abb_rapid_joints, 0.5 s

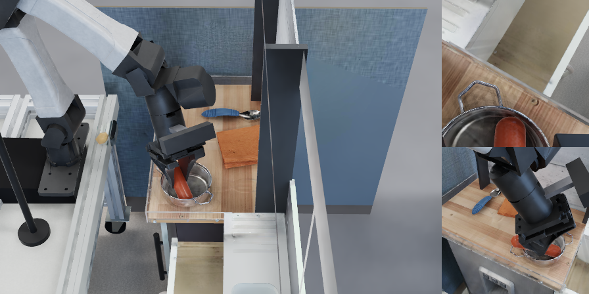R joints -11 77 41 -33 24 46, 238 -88 29, 23 -46 -86, -88 -48 1, 21. Camera 329 -830 881, -1 70 -72, 100 1 0
MoveAbsJ [-11.4,77.2,41.0,-33.3,23.6,45.5], vmax, fine, tool0;
g_MoveTo 21.4;

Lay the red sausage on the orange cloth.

MoveAbsJ [-10.3,73.4,46.6,-42.9,24.2,46.5], vmax, fine, tool0;
g_MoveTo 8.1;
